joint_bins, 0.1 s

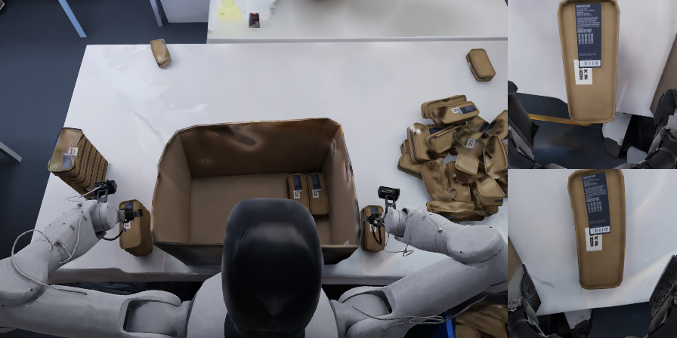R joints 63 -39 -108 -111 48 13 6, 352 -465 130, 34 -7 -94, -20 -98 1, 118. L joints -85 -32 114 -114 -38 13 -23, 354 478 217, 34 6 -94, 19 -98 0, 119. Camera -15 12 1351, 44 0 -90, -1 -100 0

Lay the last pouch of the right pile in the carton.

129 128 128 128 128 128 128 252 128 128 128 128 128 128 128 254
